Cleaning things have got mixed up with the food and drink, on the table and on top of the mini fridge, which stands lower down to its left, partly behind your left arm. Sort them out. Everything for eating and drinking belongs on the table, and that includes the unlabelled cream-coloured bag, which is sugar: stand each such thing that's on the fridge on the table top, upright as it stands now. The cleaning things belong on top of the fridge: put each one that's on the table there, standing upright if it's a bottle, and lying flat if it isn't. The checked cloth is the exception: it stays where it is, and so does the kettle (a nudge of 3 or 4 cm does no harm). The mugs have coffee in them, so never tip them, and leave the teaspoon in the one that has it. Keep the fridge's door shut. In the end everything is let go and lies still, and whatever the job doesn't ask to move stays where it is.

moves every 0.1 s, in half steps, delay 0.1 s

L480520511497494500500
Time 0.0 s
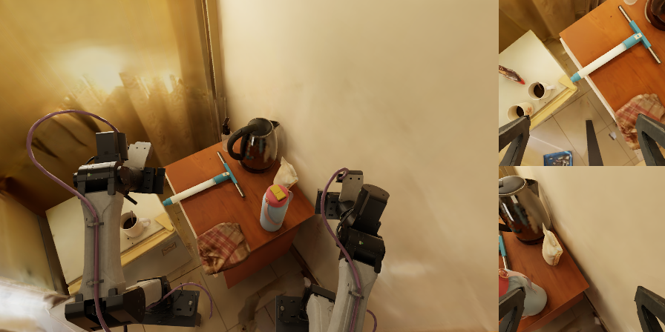C556 R562673344501557582600502498090 L428671352503588547600500493090

L459538524496486501500
L459540524493486501500
L452544531493484501500
L448542535494482503500
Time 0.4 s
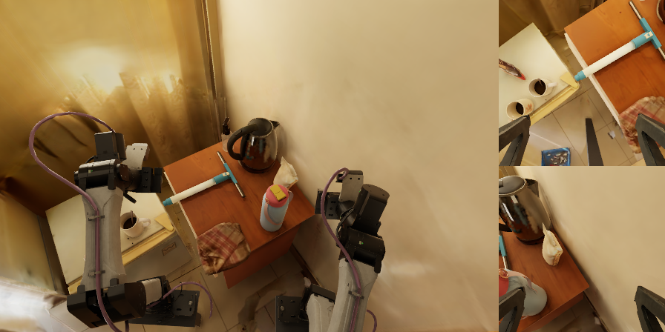C556 R562673344501557582600502498090 L423677355501590544600499499090

L436550538493476504500
L449540531493480504500
L448540533493478504500
L444540534493476504500
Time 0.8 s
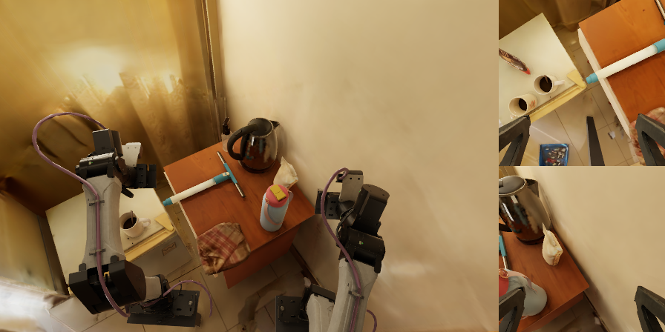C556 R562673344501557582600502498090 L416684360496592539600501508090

L434550538492470506500
L446540531492476506500
L446538531493474507500
L442536533493470507500
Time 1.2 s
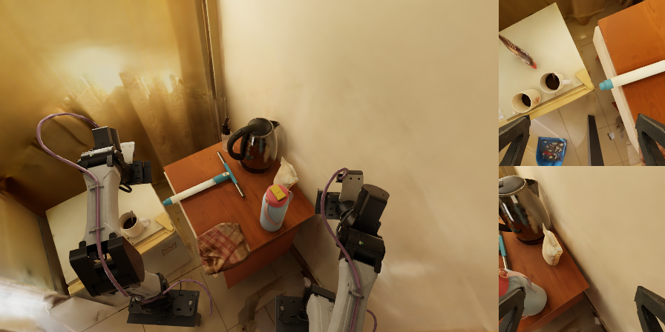C556 R562673344501557582600502498090 L408692365491594533598503519090

L431542538493466507500
L442530533494472506500
L442526533496470507500
L439524535497468508500
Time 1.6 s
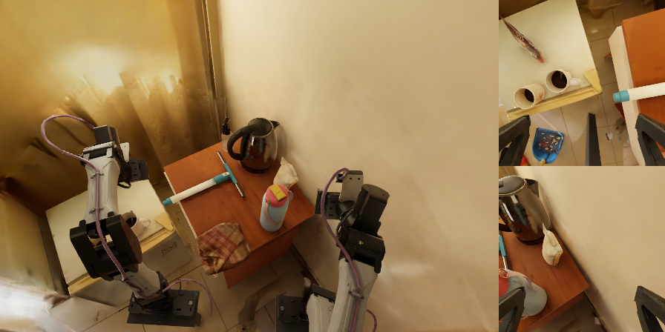C556 R562673344501557582600502498090 L400700370486596526595506532090

L429534543496464510500
L443528528494472508500
L443532526494470508480
L439530527496468510480
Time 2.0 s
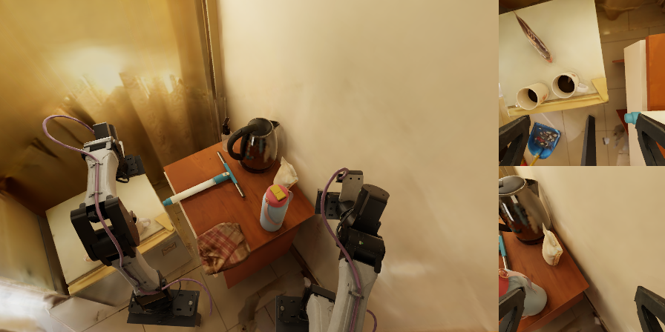C556 R562673344501557582600502498090 L393707375480596520590510544081

L427536537494464511489
L441532526494470508500
L441536523494470508500
L441536520494468511500
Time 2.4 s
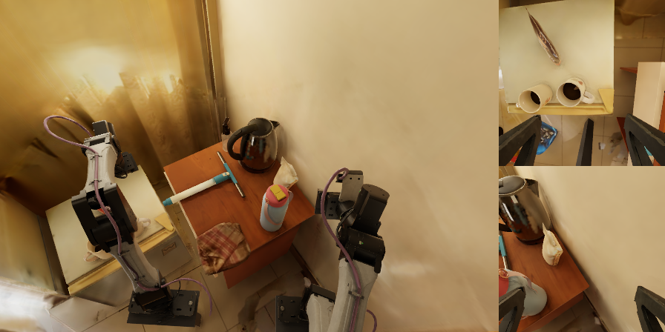C556 R562673344501557582600502498090 L385714380475596514582513555070

L428542530496466513500
L441536520494470511500
L441542514493470510500
L439542516494470511500
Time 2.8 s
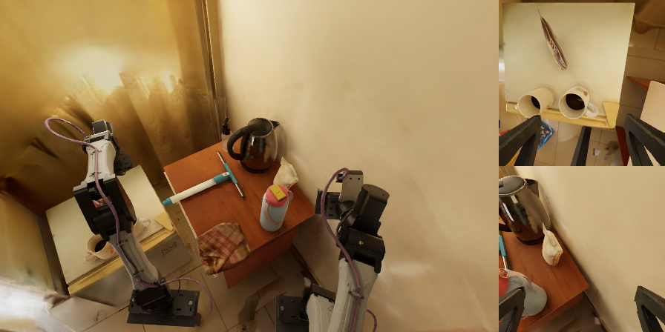C556 R562673344501557582600502498090 L377721386470595509574517565070

L431550519494468511500
L445544507492472509500
L446550503492472509500
L445552502490472510500
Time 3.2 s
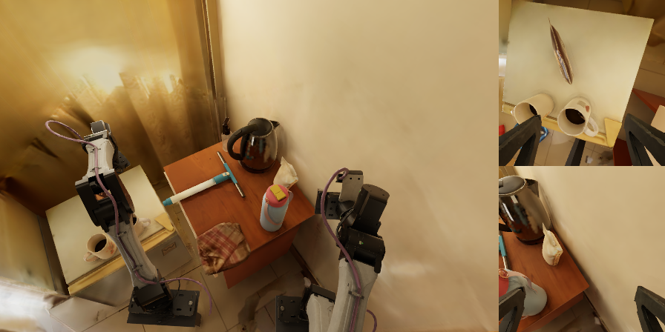C556 R562673344501557582600502498090 L368729390466594505564520574070

L439560504492470511500
L450552493489476509500
L459554482487478507500
L465546479489480506500
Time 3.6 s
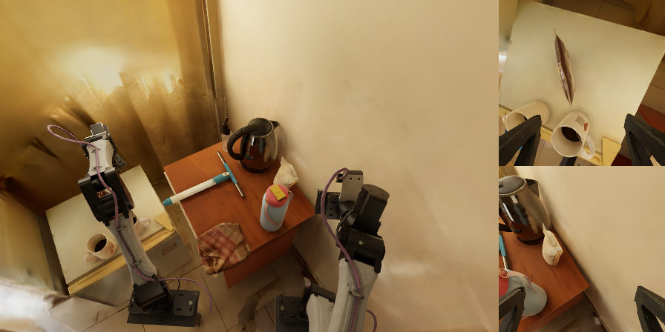C556 R562673344501557582600502498090 L361738393462593500556522580070

L466542483490482507500
L469540483490484507500
L476536482490486504500
L479530482490490504500
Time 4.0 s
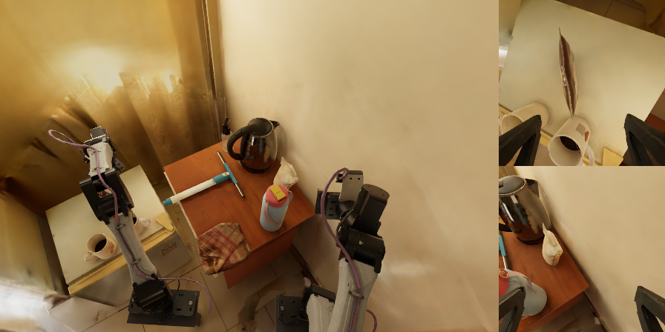C556 R562673344501557582600502498090 L357744393461592497550524583070

L480524483492492503500
L482522482492494503500
L483522483493494504500
L484524484493496504500
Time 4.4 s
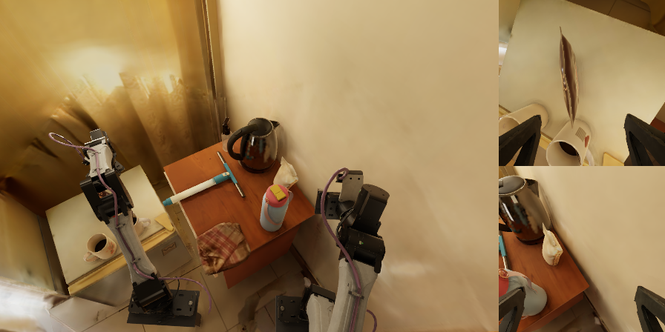C556 R562673344501557582600502498090 L356746393461592496549525584070

L484526484493496504500
L487528482492496503500
L490528479490496501500
L493526476489496500500
